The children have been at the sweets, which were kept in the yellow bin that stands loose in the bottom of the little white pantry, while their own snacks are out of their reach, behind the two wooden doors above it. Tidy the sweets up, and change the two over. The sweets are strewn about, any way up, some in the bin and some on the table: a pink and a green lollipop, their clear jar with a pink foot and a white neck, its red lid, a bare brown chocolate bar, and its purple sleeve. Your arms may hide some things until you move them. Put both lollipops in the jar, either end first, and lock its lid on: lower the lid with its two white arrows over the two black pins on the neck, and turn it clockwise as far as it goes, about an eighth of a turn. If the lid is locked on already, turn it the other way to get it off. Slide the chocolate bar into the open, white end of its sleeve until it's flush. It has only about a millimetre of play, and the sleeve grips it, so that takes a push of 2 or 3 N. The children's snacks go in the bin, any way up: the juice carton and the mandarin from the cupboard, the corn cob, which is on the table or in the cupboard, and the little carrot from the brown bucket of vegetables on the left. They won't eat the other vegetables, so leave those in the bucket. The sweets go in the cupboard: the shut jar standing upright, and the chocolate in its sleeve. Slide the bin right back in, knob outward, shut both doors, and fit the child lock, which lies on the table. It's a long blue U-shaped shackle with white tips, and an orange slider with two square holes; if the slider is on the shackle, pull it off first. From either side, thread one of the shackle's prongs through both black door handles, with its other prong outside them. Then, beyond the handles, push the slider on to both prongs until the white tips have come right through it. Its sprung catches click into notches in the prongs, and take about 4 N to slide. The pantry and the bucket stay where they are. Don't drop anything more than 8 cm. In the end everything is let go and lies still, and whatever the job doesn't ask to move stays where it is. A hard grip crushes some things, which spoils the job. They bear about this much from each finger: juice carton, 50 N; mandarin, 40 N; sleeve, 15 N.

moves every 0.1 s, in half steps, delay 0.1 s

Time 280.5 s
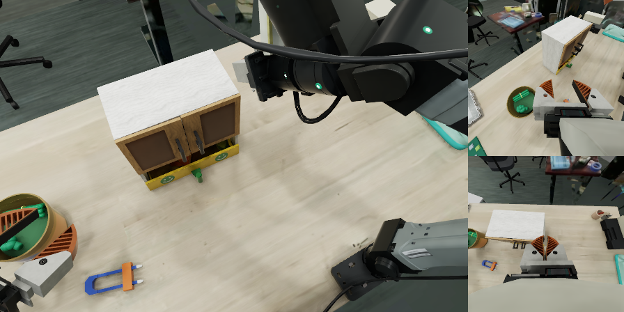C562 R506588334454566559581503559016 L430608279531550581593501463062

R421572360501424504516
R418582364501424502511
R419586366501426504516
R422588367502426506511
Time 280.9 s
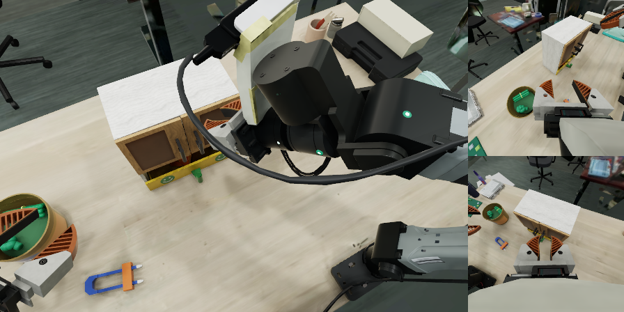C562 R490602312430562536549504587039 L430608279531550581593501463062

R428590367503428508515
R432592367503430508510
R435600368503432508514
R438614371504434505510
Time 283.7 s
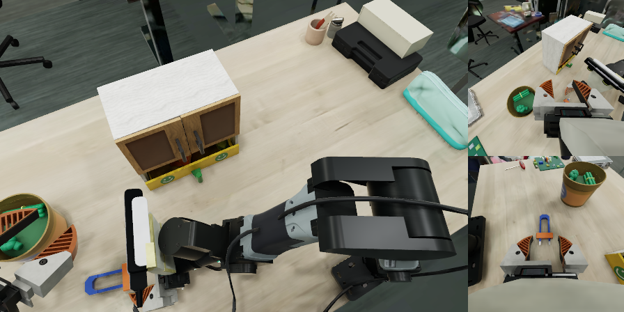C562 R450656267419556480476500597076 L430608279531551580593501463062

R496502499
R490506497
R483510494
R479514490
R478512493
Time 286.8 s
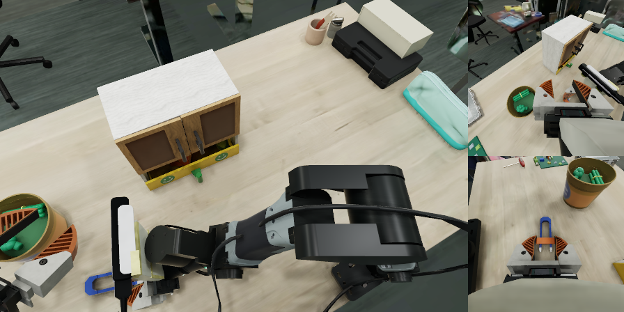C562 R446659264422560480476501597053 L430608279531551580593501463062

R498408501500500506490
R484396502499500515490
R475392501499500522490
R481418501500500517490
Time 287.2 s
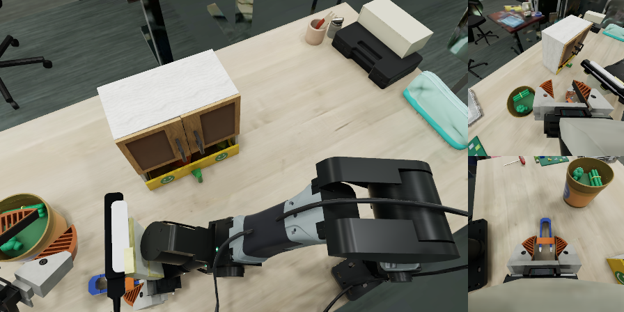C562 R446651264422559480476501597053 L430608279531551580593501463062

R490442502500500511490
R494454500499500509490
R494454500500500511490
R492452501500500511490
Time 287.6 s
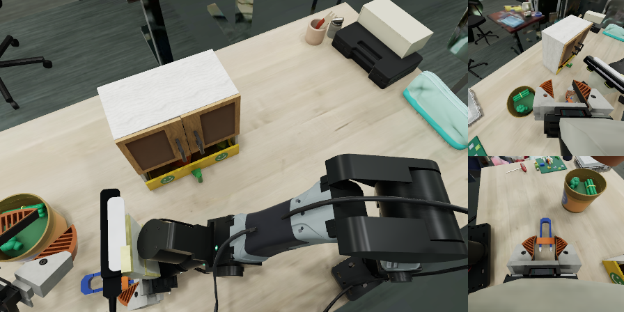C562 R446650264422559480476501597053 L430608279531551580593501463062

R494454500500500511490
R494458500499500509490
R496472499
R497488499
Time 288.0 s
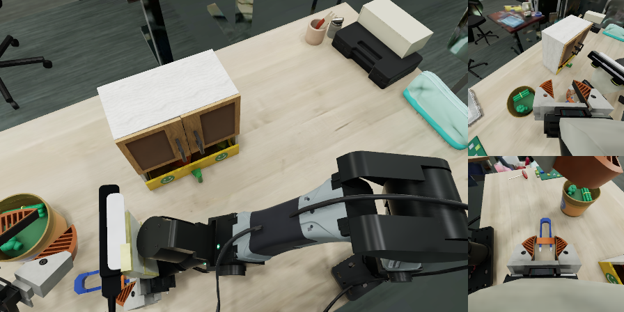C562 R445645264419556480476500597053 L430608279531551580593501463062

hold
hold
hold
R515504505503490497490
R528508511506482494490
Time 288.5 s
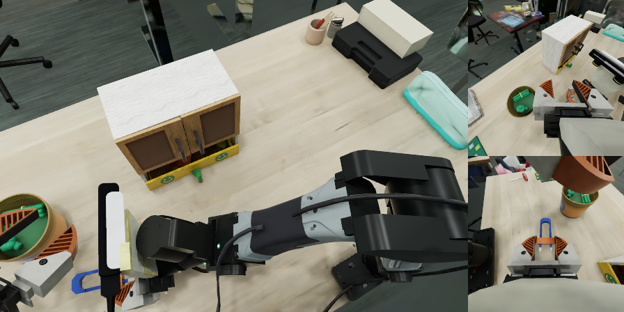C562 R445645264420556479476501597053 L430608279531551580593501463062

R558500536512474493490
R581496564518470491490
R610488579523472494490 L515504505506512506500
R624488578524474496490 L530508512511522513500
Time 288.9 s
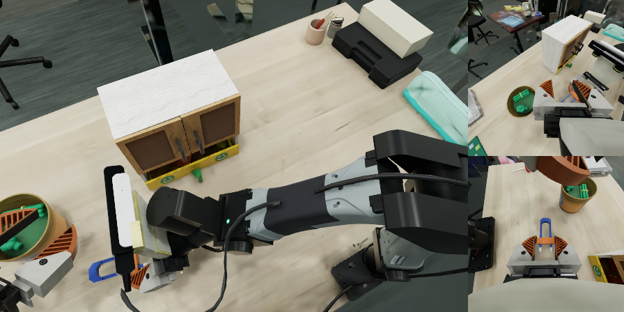C562 R455641275425562476468498595053 L430608279531551580593502463062

R634484564524472502490 L568524524520544520500
R634478558524472508490 L606540534525562523500
R633478549524470519490 L630552542533576526500
R630480546522468526490 L642558544535582526500
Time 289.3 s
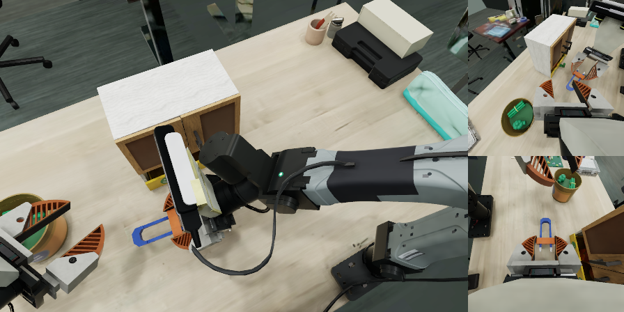C562 R479632292423561479462483591053 L449614284551548571573518435062

R616492545518468525490 L637560542530576517500
R601502542513470525490 L629558538525564510500
R569512532509476518490 L603548533514542503500
R546520521504484511490 L587540522502526495500
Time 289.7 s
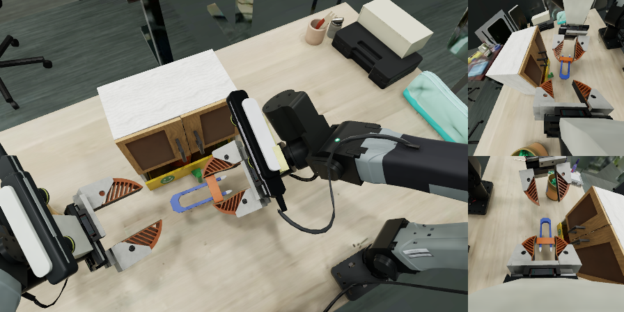C562 R493628304418554480461472588053 L467622291568545558545535418062

R523522500500486506490 L562532505491512488500
R515526488496490501490 L545528494486506486500
R510530481493490498490 L526522490487502488500
R509532484492494496490 L515514495492500490500
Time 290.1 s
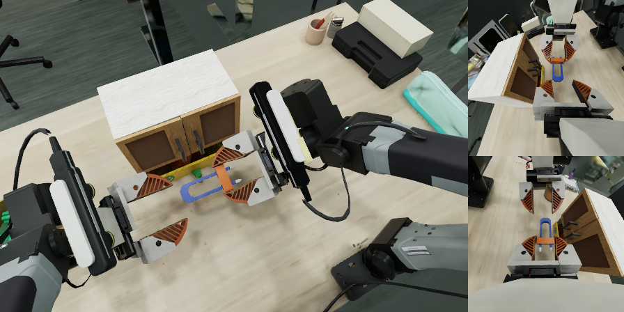C562 R494627306416551479459467585053 L475625292572545553541533415062

R509534484492494495490 L509512497495500493500
R509536484492496495490 L508510497496500495500
R510534486492496495490 L508508497496502495500
R507524491494498496490 L508508497
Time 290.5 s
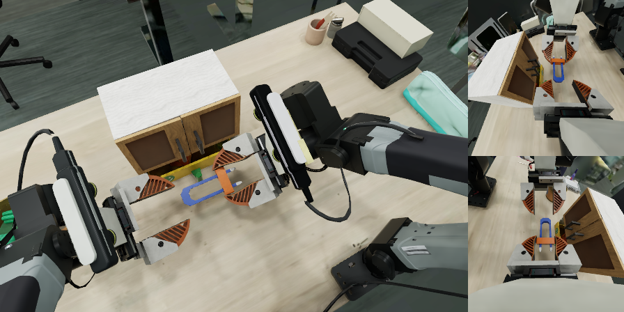C562 R495630304417551477457470585053 L475626292572545553542531415062

R503510497 L508506497
R501504497 L506506498
hold
hold
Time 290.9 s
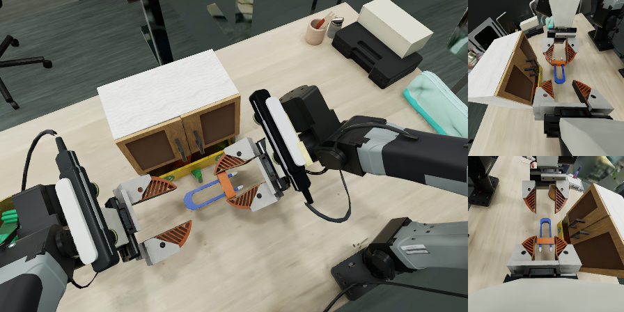C562 R495631304418552476456471585053 L476627291574544551542529414062

hold
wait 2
L502502510503498501500
L505504519503496501500
L518510521
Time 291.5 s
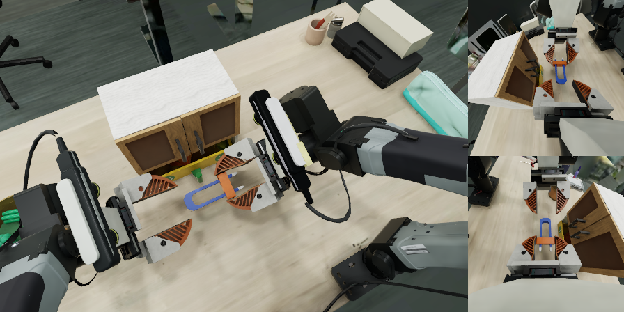C562 R496631304418552476456471585053 L476627293573543553542533415062

L528514519495496498500
L529518511490496497500
L523520504486496497500
L513518500487494500500
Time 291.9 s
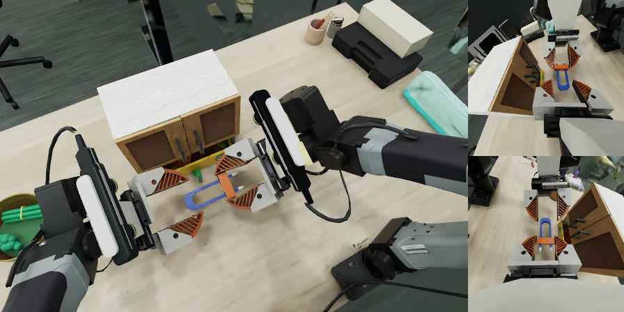C562 R496631304418552476456471585053 L482629296575541552541533415062

L506516498490496502500
L499514498491496503500
L494508502495496504500
L492508503496496506500
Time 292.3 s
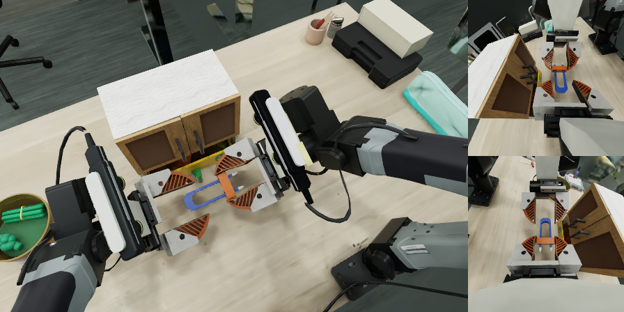C562 R496631304418552476456471585053 L483629295576541551541530414062

L492508503496496506500
L492508503498496505500
L492508503498496505500
L494506500498496505500
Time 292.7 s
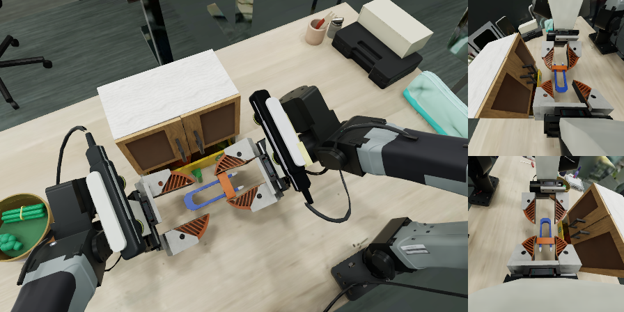C562 R495631304418552476456471585053 L483630296575543551542530414062

L496504499
L498502501
L500498500
hold
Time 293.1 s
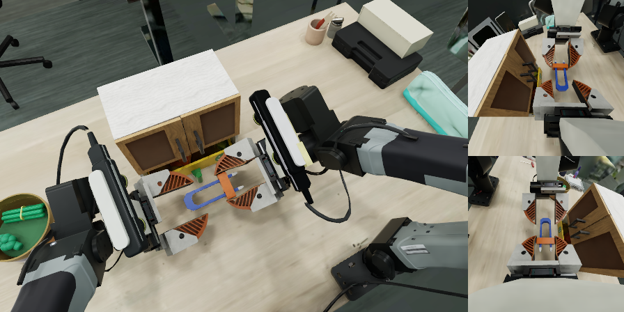C562 R495631304418552476456471585053 L482631296573544551542529414062

L499496498
L499496498
L500496500
L500496500
L500496500
L500496500
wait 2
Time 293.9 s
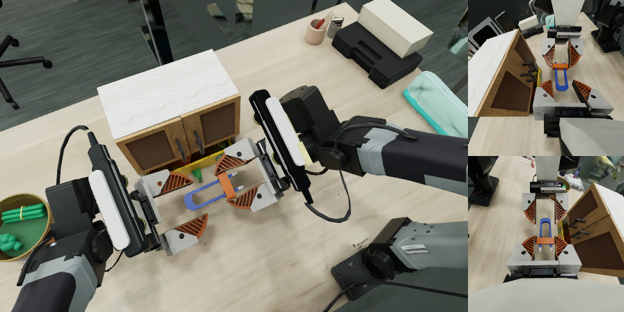C562 R495631304418552476456471585053 L482631296573544552542529414062

hold
L500498500499500498460
L500498500499500498460
L502498499499500498482
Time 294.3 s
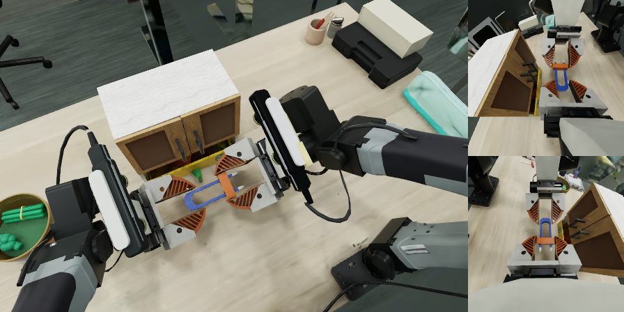C562 R495631304418552476456471585053 L482631296573544552542529414036

L502498499499500498487
L500498500500500500487
L500498500500500500487
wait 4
R503504501499502498490 L500500500
R505506502500502494490 L498502501
R508510505500504489490 L496504499499498503490
R510512509503506486490 L492506501
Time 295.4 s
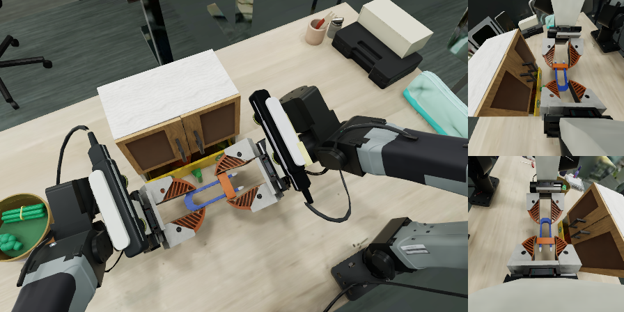C562 R496632303419552474456474586053 L483631295574545550542528414035

R510512516507508485490 L489506504499496504490
R510510522511512483490 L484506508502496506490
R511510524511512483490 L482506509502494506490
R511508526513512483490 L480508509500494506490
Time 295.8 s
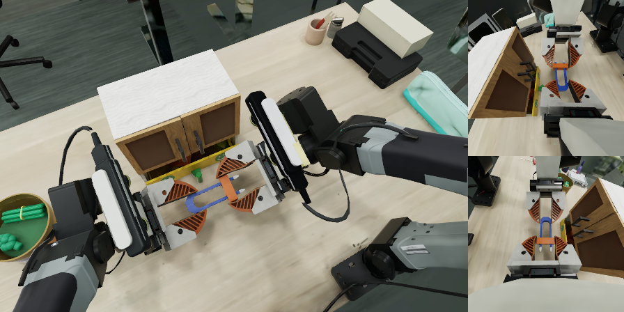C562 R497633303421557476456476586053 L483632295573547550542527414035

R511506526512510485490 L482506509500494506490
R508500523511508490490 L482502509503494503490
R506496521510508492490 L483500511503496503490
R508496521511508494490 L483500511503496503490
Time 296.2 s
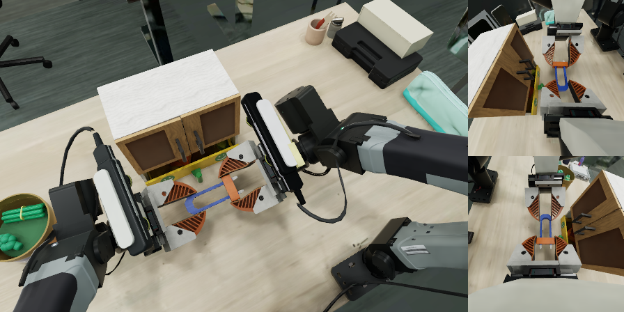C562 R497633304423559477456476587053 L483633294572547550543526413035

R508496521509508495490 L483500511504496505490
R508496521509508495490 L483500511504496505490
R508496521509508495490 L484500510504496505490
R508496521509508495490 L484500510503496503490
R505496519509506495490 L488500509503496503490
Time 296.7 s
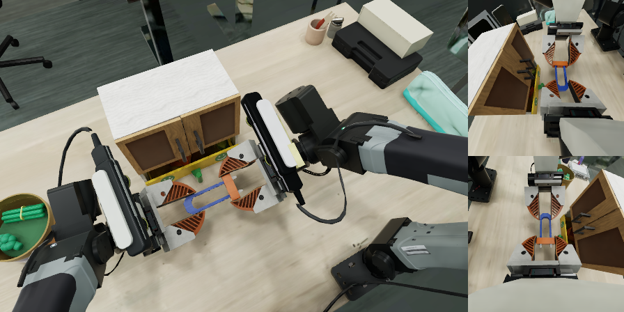C562 R498633305423560480457474587053 L481633295572547551544527414035

R503498514505504496490 L494502506
R502498510 L496504506
R502500506 L497506503
R502500506 L496506501
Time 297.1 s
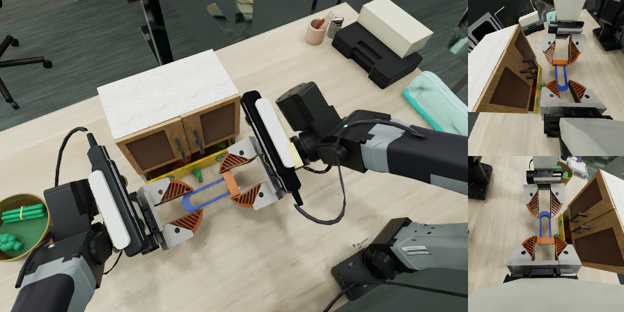C562 R498632306423561481457473586053 L481632296572546552544528415035

R504502505 L496506501
R501502504 L496506501
R501502504 L496506501
R501502504 L496506501
R501502504 L496506501
R501502504 L498504501
L498504501
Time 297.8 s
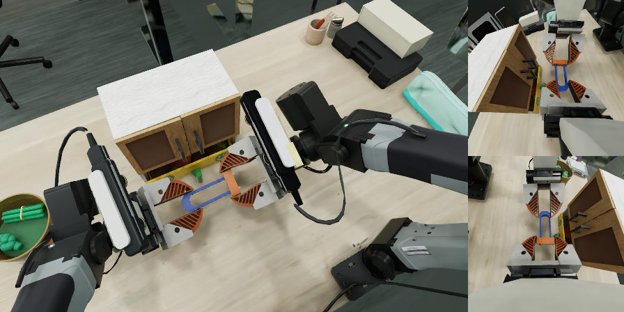C562 R498633306423562482458473586053 L481632296572546552544528415035

hold
hold
hold
hold
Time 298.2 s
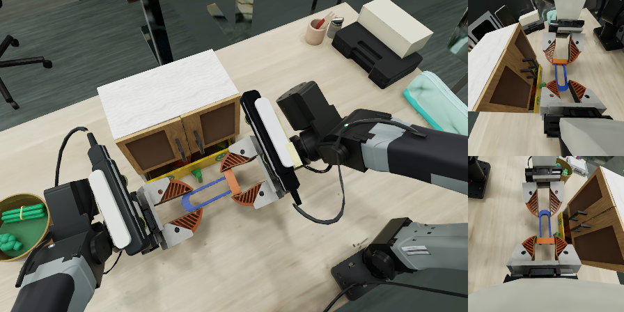C562 R498633307424562483458473587053 L481632296571547552544528415035

hold
R499498496
R504500494
R509500495498496501490
R518500498
R528500500501494502490
R534498507501494502490
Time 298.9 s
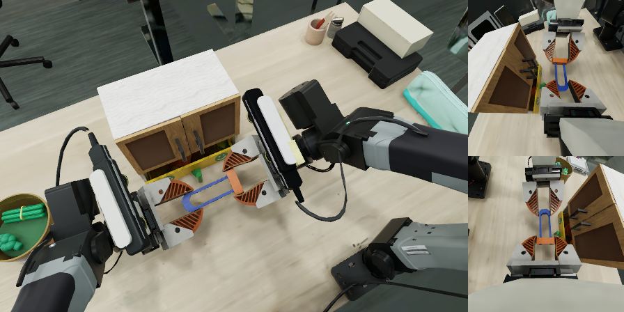C562 R503635309426565484461478590053 L480634296569549553545529415036

R525486497506484511490 L506494498
R512474498511480517490 L518488496502506493490
R502466499512480521490 L519486495501508491490
R490462497510480522490 L519488495501508491490
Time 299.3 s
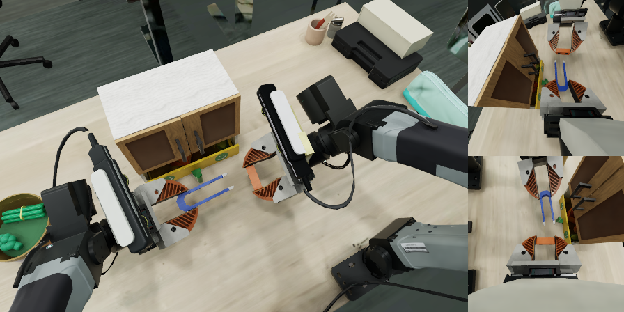C562 R511638312429569485463482591053 L478634296567550554546529416036

R482460498511482524490 L515488495502506493490
R476462492508480523490 L511490496502504493490
R474466486506480521490 L508494497
R472466482506480521490 L506496498
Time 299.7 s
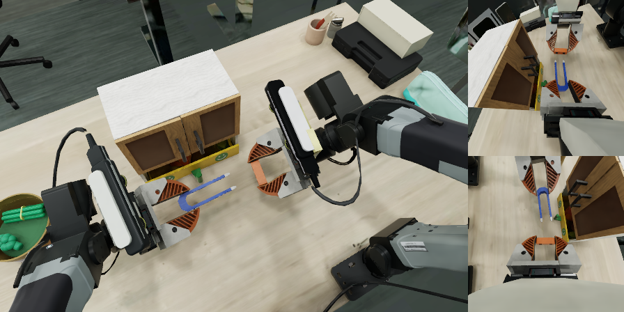C562 R512637314428569487463479591053 L479633296570548553545529415036

R472470482503482520490 L504498499
R472470482503482520490
R474470482503482520490
R475474484502484518490
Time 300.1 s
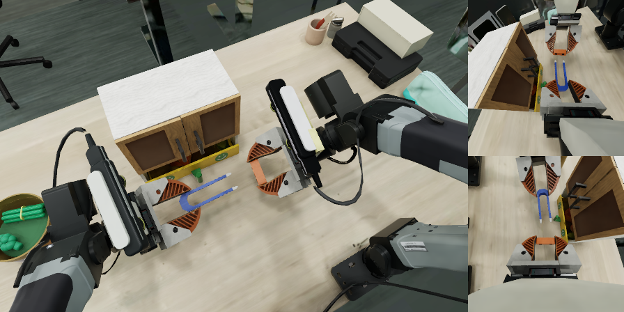C562 R511635313427567486462477590053 L480633296570547553545529415036

R480480486501488515490
R487486488499492509490
R492492490499494504490
R496496495
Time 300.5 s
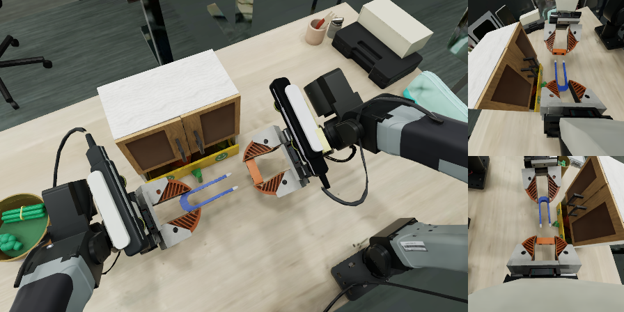C562 R509633312424562483459474587053 L480633296571547553545529415036

hold
hold
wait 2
R493488515517500511490 L489490500518502508490
R485474529534498524490 L477480500538502516490
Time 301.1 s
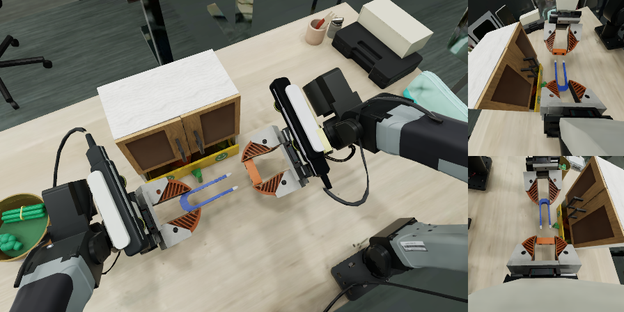C562 R508632313422561484459470586053 L480633296571547553544529415036

R487458535559494538490 L454462491570500530490
R501454525573492548490 L435454475590496537490
R516454515580492550490 L425456463596494548490
R529462509578492546490 L425464459593492551490
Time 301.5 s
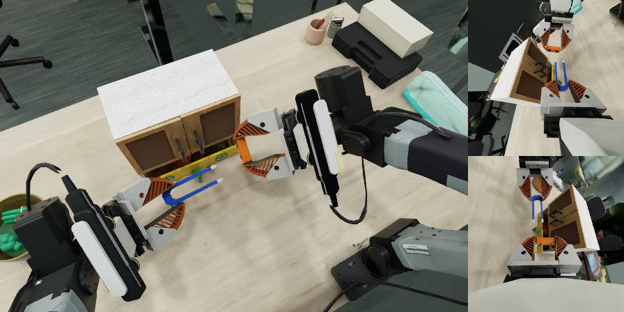C562 R504620321408538504472425560054 L469625295559530575536573442036

R534474500573494537490 L431480463577488553490
R535482498569494530490 L441498466559486546490
R535496496555496523490 L447506477544484539490
R532510499542500515490 L450518486532484529490
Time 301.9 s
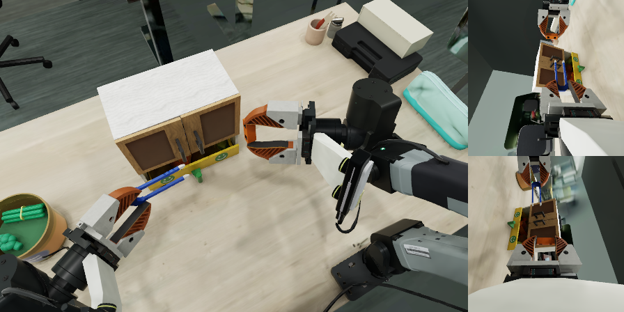C562 R509610323401510513492401514054 L457619291546509588509599486036

R528538500514504503490 L454528497519484517490
R522548503497506497490 L456534503511486507490
R516540503492506496490 L471536513500486494490
R513528502495506498490 L482540521493488486490
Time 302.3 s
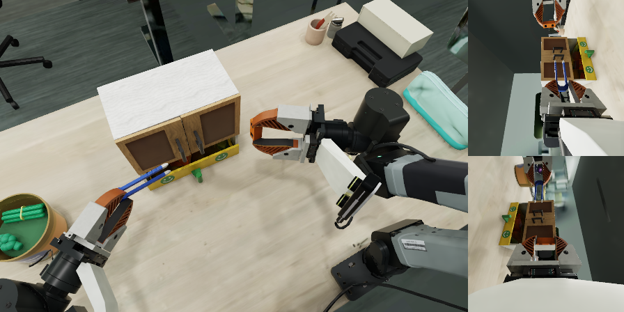C562 R511612323401506512495400506053 L451622293541502591497600499036

R513522500495506498490 L496532529491488486490
R511522500493508498490 L504526535491488486490
R511522500493508498490 L503512531495490493490
R511522502493508498490 L496508525496490495490
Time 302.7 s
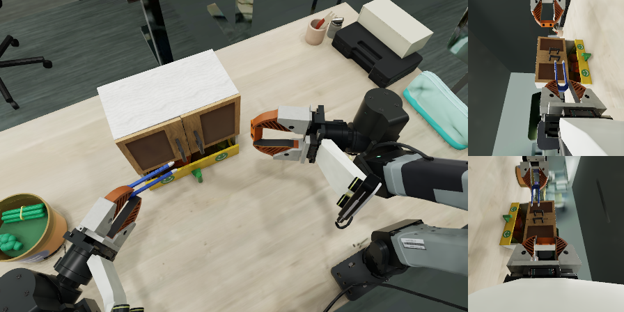C562 R512614322401506512494400507053 L455626296543503590503600495036

R508516505493508498490 L487502517499490496490
R505508507496506499490 L483502512499490498490
R504506505 L483502511499490498490
R502504506 L482500509500490500490
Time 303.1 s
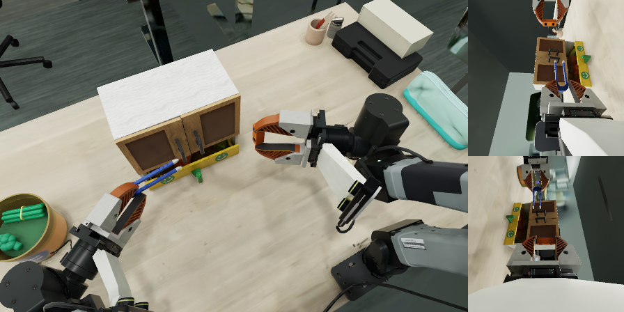C562 R512615322401507513494400508053 L456626297543503590504600495036

R501504504 L482500509500490500490
L482500509500490500490
L486500507500490500490
L489500504500494500490
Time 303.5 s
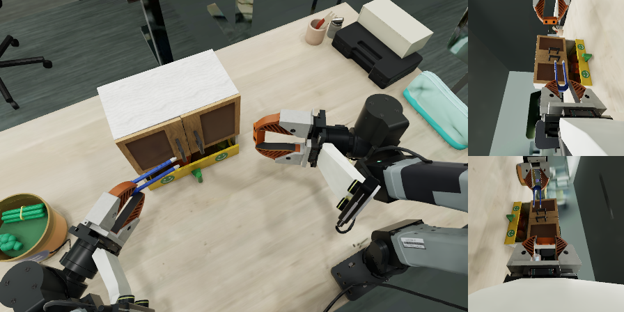C562 R513615323401507514494401509053 L454626298540503592504600495036

L494500502
hold
hold
hold
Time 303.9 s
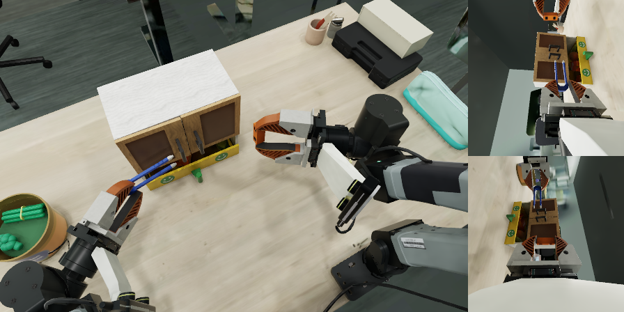C562 R513615323401507514494401509053 L454627298539503592504600495036

hold
L501502502499500498490
L502504506497500497490
L508504510497504497490
L514502514495506498490
L517504517495510498490
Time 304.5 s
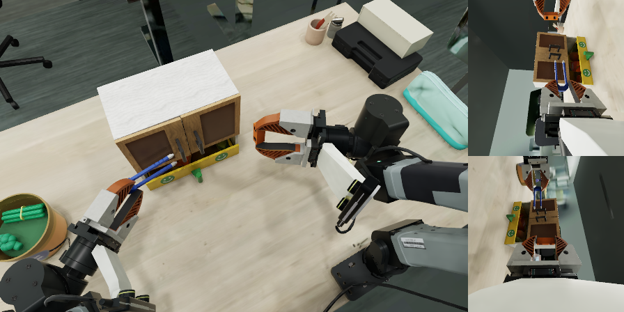C562 R513615323401507514494401509053 L454627300540504591506600493036

L519500518498512501490
L522496520501514502490
L524502519500516500490
L526504518500518500490
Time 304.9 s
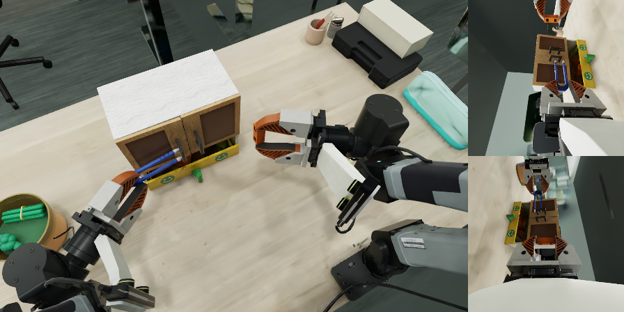C562 R513615323401507514494401509053 L456626304545504589505600493036

L527504516498518501490
L530502512498518501490
L529500511501518502490
L524502508501516502490
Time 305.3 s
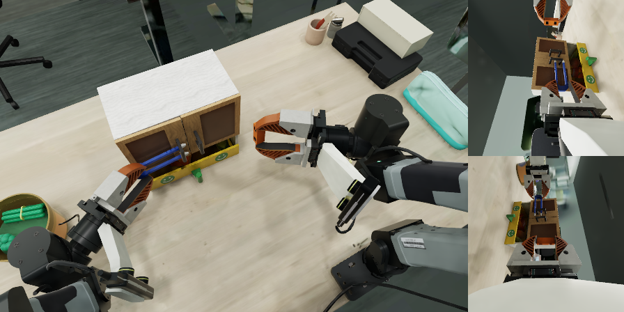C562 R513615323401507514494401509053 L458626308550504586505600492036

L518504504501514502490
L516502498501510502490
L515504495501510502490
L515504495501508502490
